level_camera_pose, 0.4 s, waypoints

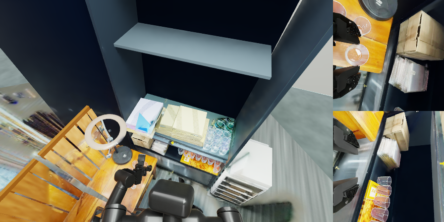R 87 1298 402, -6 34 94, 100 0 7, 54. L -147 1285 494, 7 81 58, 99 0 -13, 49. Camera 1397, 1 78 63, 100 -2 0
R522824350494534594600500507054 L463821374507581558599500487049

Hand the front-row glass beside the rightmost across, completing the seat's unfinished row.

L458832374500581559600501498038
